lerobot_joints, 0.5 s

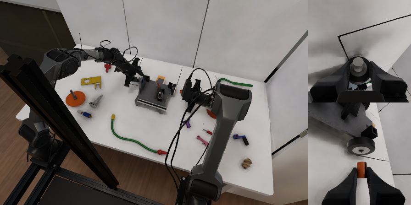R joints -2 128 -60 -69 -45 -25, 457 -173 38, 55 65 -53, 74 -7 67, 20. L joints -17 132 -93 -39 36 -68, 482 74 41, 28 -49 -83, 93 -6 35, 38. Camera -159 -195 799, 55 16 -82, 29 -96 0
{"right_j1.pos": -1.6, "right_j2.pos": 128.3, "right_j3.pos": -60.4, "right_j4.pos": -69.3, "right_j5.pos": -45.3, "right_j6.pos": -25.1, "right_grip.pos": 20, "left_j1.pos": -16.6, "left_j2.pos": 131.9, "left_j3.pos": -93.3, "left_j4.pos": -39.3, "left_j5.pos": 35.6, "left_j6.pos": -68.4, "left_grip.pos": 38}

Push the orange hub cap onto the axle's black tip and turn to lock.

{"right_j1.pos": -1.6, "right_j2.pos": 128.3, "right_j3.pos": -60.4, "right_j4.pos": -69.3, "right_j5.pos": -45.3, "right_j6.pos": -25.1, "right_grip.pos": 0, "left_j1.pos": -14.9, "left_j2.pos": 144.2, "left_j3.pos": -121.7, "left_j4.pos": -27.4, "left_j5.pos": 66.1, "left_j6.pos": -90.1, "left_grip.pos": 39}
